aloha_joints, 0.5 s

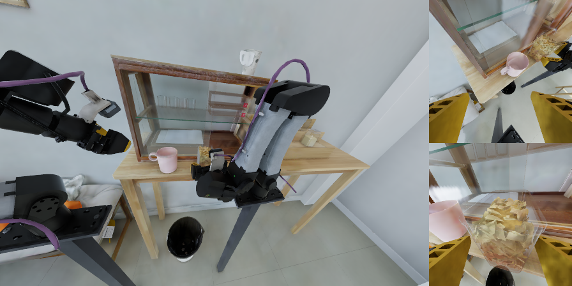R joints 97 92 11 20 81 63, 139 -116 62, 97 20 -13, 20 -98 -6, 92. L joints -52 25 38 -54 -9 -9, 134 180 189, 58 -50 -64, -64 -77 1, 92. Camera -246 -9 409, 81 -28 -52, -24 -96 13
[-0.912, 0.435, 0.668, -0.941, -0.164, -0.155, 0.99, 1.701, 1.599, 0.187, 0.358, 1.420, 1.104, 0.99]

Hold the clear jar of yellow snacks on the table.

[-0.912, 0.435, 0.668, -0.941, -0.164, -0.155, 1.00, 1.639, 1.315, 0.443, -0.527, 1.234, 1.456, 1.00]
